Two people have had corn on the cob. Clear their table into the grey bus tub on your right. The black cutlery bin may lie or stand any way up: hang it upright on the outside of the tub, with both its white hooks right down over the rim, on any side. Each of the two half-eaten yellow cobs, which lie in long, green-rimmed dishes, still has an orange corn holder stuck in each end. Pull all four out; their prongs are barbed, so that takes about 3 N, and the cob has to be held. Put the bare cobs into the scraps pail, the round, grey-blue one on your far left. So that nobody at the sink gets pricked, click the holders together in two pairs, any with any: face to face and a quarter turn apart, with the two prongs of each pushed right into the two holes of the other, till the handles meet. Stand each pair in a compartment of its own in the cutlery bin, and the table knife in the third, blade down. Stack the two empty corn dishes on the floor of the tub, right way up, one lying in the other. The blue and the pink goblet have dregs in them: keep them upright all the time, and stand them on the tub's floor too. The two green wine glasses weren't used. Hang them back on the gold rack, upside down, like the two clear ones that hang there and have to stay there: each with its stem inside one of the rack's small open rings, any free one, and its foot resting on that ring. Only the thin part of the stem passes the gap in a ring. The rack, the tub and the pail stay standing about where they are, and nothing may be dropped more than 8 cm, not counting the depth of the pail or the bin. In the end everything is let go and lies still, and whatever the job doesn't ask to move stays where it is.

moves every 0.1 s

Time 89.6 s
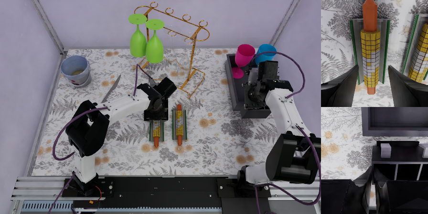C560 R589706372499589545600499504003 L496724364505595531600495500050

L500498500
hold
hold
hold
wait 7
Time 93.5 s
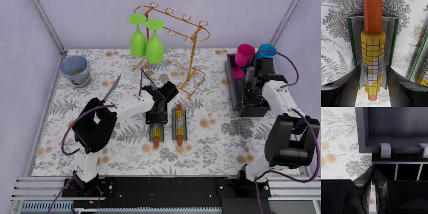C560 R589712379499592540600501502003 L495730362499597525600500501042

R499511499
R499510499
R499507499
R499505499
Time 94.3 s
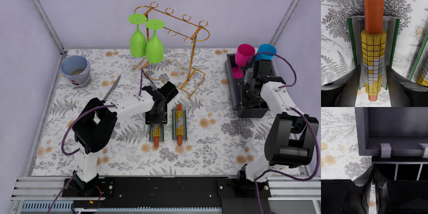C560 R589715379499592540600501503003 L495731362499597525600500501042

hold
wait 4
R500500499499500500519 L499499500500500500474
R500500499499500500519 L499499500500500500474
R500500499500500500517 L500499500500500500482
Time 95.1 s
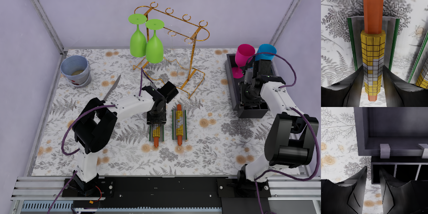C560 R589715379499592540600500502020 L495731362499597525600500501030

L500499500500500500487
L499499500500500500487
L499499500500500500487
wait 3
R499499499
R499497499
R499493499 L500495500
R499488499 L500491500
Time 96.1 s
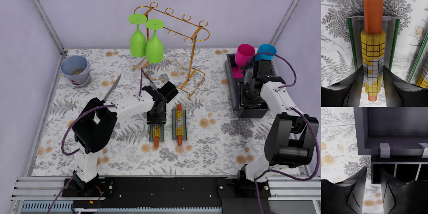C560 R589715378499592539600500502021 L495731362499597525600500501030

R499481500 L499480500500499500490
R500473502 L498470501500497500490
R500461505 L495465504501491499490
R500454504 L494464507502486498490
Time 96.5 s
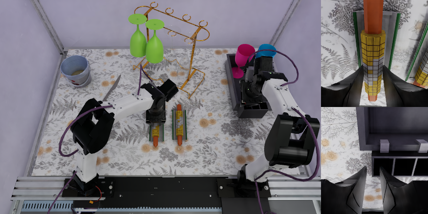C560 R589710378499593538600500502021 L494726361498597524600501503030

R500457501 L487471508501479499490
R499463499 L482477509500474500490
R492477493502498501529 L479481509500471500490
R485484490503496502529 L479482509500470500490
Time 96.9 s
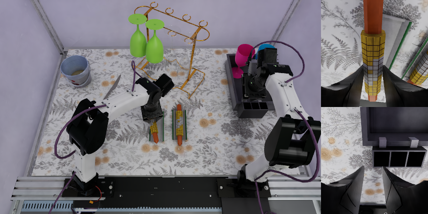C560 R588702379499592539600500503039 L489721363493597523597501524030

R472489487507492503520 L482481508501472499490
R462493483510490505500 L485481509502474499490
R458497483512489506500 L487482509502477499490
R456496489515489507500 L488483508502478499490
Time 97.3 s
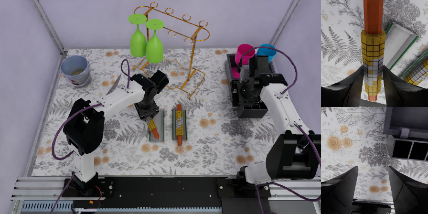C560 R578702371493590542599501514050 L485718365488597521589501546030

R455494494516489508500 L488483508502479499490
R454495495516489508500 L487483508502479499490
R465494500514492507500 L490485507501484500490
R465494499514493508500 L490485507501484500490
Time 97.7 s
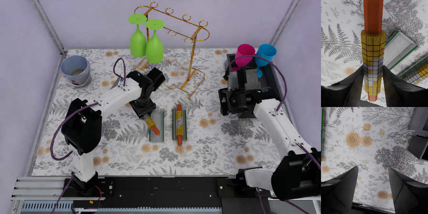C560 R566703366483585550596504527050 L482716366485597519580500559030

R463494499514493508500 L490486507501484500490
R455495495515491508500 L488486507501483500490
R464493498513493507500 L490488506501486500490
R465491499514494508500 L492488506501488500490
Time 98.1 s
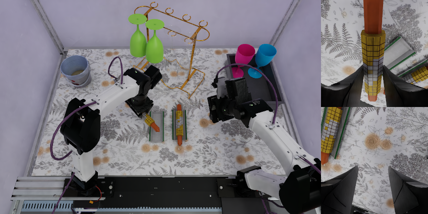C560 R554704361472579554592506539050 L479715367483597517572500569030

R465492500514494508500 L494489505501491500490
R459495496515492508500 L495488505502491500490
R466493498513494507500 L495489505502493500490
R467491501514495508500 L496490504501494500490
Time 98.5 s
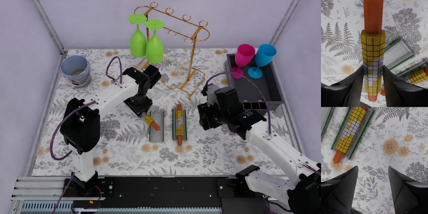C560 R544706357463574555587507549050 L479714367482597516569500573030

R465490501515496508500 L497490504501496500490
R458492497516493509500 L497490504501497500490
R466490499514495508500 L497490505501497500490
R467488502514496509500 L497492504
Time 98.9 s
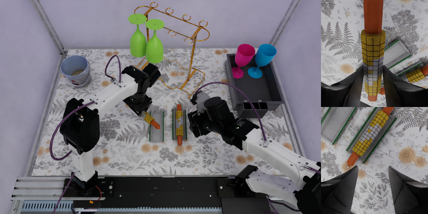C560 R533708352453567557580506559049 L478712368482597517567499574030

R464487502515496510500 L497496502
R456489497516494510500
R464489499513495509500
R464488502514496510500
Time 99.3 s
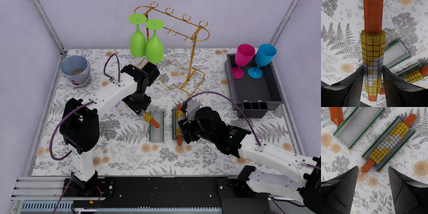C560 R522708347444559558573503568049 L478712368482597516566500575030

R462489502514496511500
R456492497515494511500
R464491498512495509500
R463488506512497510500
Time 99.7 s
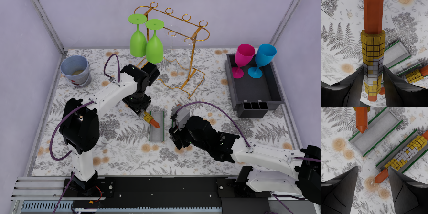C560 R512710343437553556567501575049 L477712368481597516566500575030

R460487512512497511500
R465489512511498509500
R467491516509498508500
R472486523509501509500
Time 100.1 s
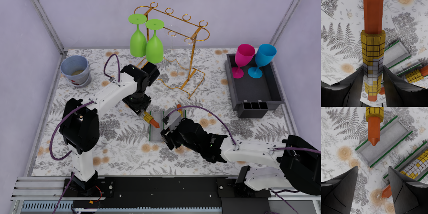C560 R503714344433549556564499577049 L477712368481597516566500575030

R474484525508501509500
R474482526508501509500
R475478525508501509500
R477477525508501509500
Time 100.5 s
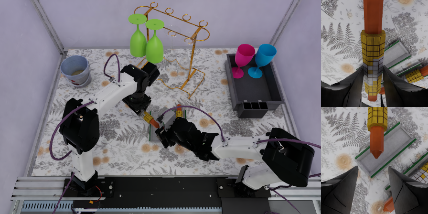C560 R498716347432547557563498577049 L477712368481597516566500575030

R480479523507501508500
R483480521506501508500
R484480518505501508500
R484480518505501508500
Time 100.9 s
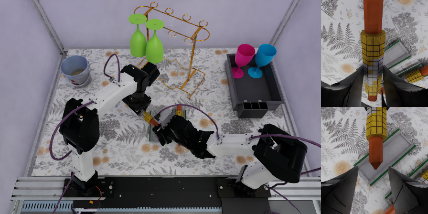C560 R496716350432546558564498577049 L477712368481597516566500575030

R484481518505501507500
R485482518505501507500
R487481516505501507500
R489481514505501507500
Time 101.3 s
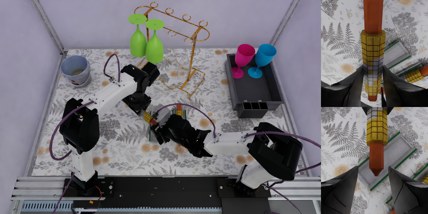C560 R494717351432545558564498577049 L477712368481597516566500575030

R490480513505500507500
R491480513505500507500
R491481513505500506500
R492481513504501506500
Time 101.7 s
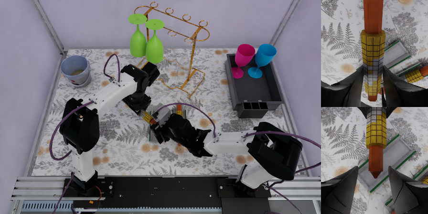C560 R493715353431543559564498577049 L477712368481597516566500575030

R492483511504501505500
R494488506503500504500
R497495502
hold
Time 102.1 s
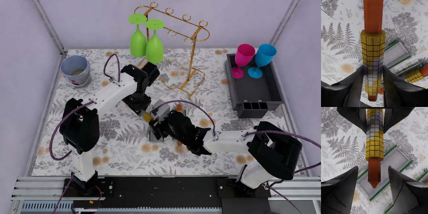C560 R491711355430538560565499576049 L477712368481597516566500575030

R501503500
R502503499
R502503499
R502502499
R501502499
R501502499
R502502499
R501502499
R501502499
R501502499
R501502499
R502502499
R501502499
R501502499
R501502499
R501502499499500499460
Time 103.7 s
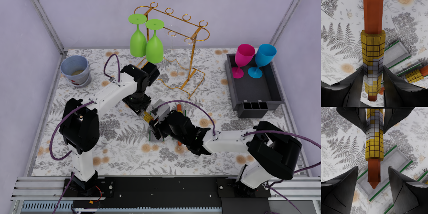C560 R491711355430538560564499576044 L477712368481597516566500575030

R501502499499500499460
R501502499499500499461
R501501499499500500480
R501501499499500500480
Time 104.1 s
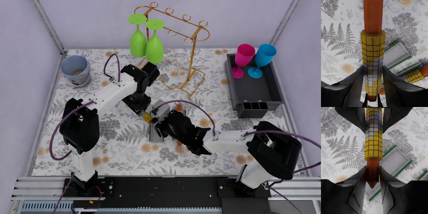C560 R491711355430538560565499576020 L477712368481597516566500575030

R501501499499500500480
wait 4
R502501499 L499500501501500501490
R504501498 L497500503
R507501495 L493499506503499503490
R510501492 L489499509504498505490
R512501489 L488499510505498505490
R513501487 L487498511505498506490
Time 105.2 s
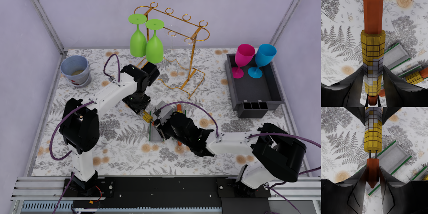C560 R494712353430539560564499577019 L476712369479596518566500575030

R511500488 L489499509504498504490
R509497490 L491499506503498503490
R504492493502501503490 L494499505502499502490
R502489494503500503490 L495499504
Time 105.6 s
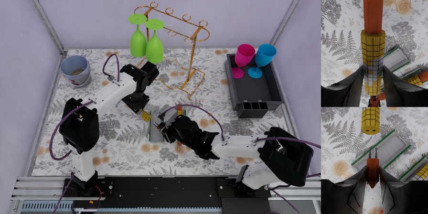C560 R499714350431542559564499576019 L475711370477595519565500576030

R501489494503500503490 L496500503
R502490494503501503490 L496500503
R501491496503501503490 L496500503
R500491497503501503490 L497500502
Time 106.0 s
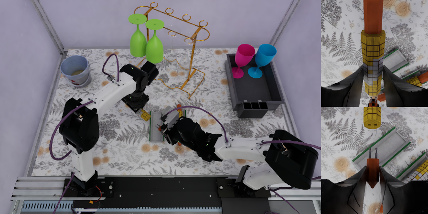C560 R500714348431542559564498577019 L474711371476595520565500576030

R500491498503501503490
R499491498503501503490
R498491499503501504490
R496491500503501504490
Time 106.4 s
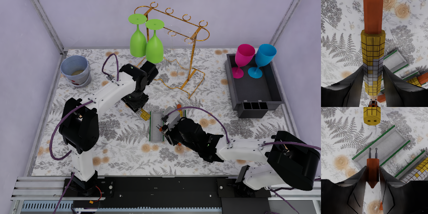C560 R501714348431542559564498577019 L474711371476595521564500576030

R495491500503501504490
R495489501503501504490
R495489501503501504490
R495489501503501504490
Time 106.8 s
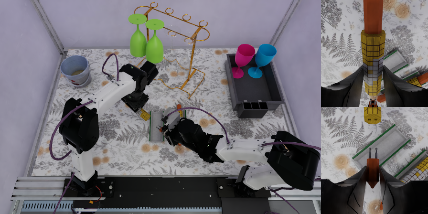C560 R501714347431542559564498577019 L474711371476595521564500576030

R495490502503501504490
R496491502502501503490
R498494502
R499497501
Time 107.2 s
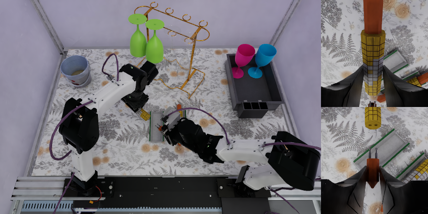C560 R501712348431539560565498576019 L474711371476595521564500576030

R499498501
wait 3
R493502497 L500500499500502500490
R486504495 L500500499500505500490
R474508490499499499490 L500499499500510500490
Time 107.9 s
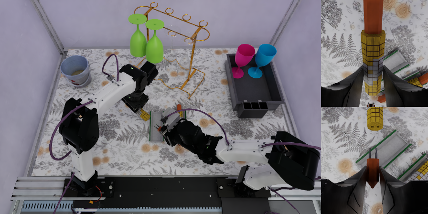C560 R499712346430539560564498577019 L474712371476595521566500575030

R464513488498498498490 L500498499501515500490
R461513488 L500497500501517499490
R460513488498500499490 L501497501501519499490
R461513488 L502497502501520498490
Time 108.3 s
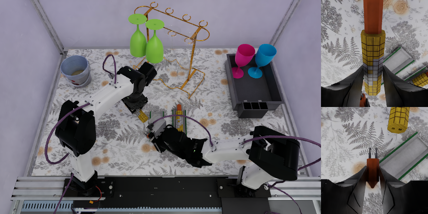C560 R489716341429542556561498579019 L473711370478595524574500567030

R462513490499501499490 L502499502501520498490
R468518492 L502499502501523498490
R474521494499502499490 L503498502501526497490
R485524498 L504497503502529497490
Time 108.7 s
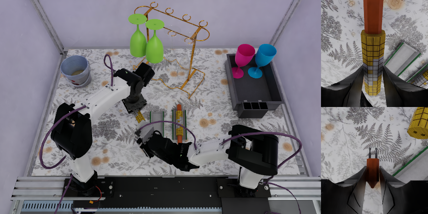C560 R478722337429543555560499580019 L472711369484594529587500549030

R492525501 L505497503502530496490
R496521503 L505497504502531496490
R498519503 L506497504502532496490
R500519502 L506497505502532497490
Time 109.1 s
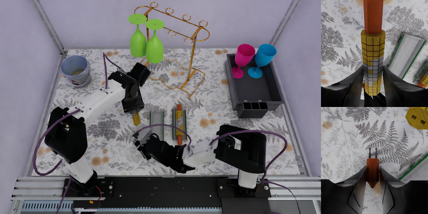C560 R475726337429543556561499579019 L471710369493594532597499524030

R502519501 L507497504503533496490
R504519500 L507497504503533496490
R505518500 L507497504503533496490
R506517500499500497521 L508496505503533496490
